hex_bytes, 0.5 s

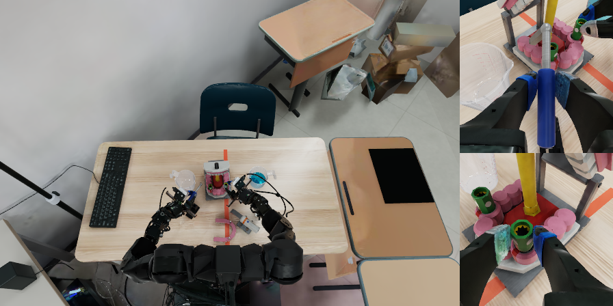R -2 1215 506, -72 36 59, 63 -1 77, 19. L -142 1168 444, 57 41 71, 78 0 -63, 16. Camera 1295, 1 87 49, 100 -1 0

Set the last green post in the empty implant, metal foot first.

8AC7F97C97CF80880AFFF800800800800800800FFF
